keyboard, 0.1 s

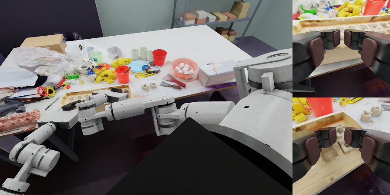R -165 706 688, 19 63 76, 96 4 -28, 26. L -415 682 575, 3 47 88, 100 -1 -3, 22. Base. Head -42 48. Camera 785, -1 74 67, 100 1 0

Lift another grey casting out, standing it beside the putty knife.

R> r1 s1 L> x1
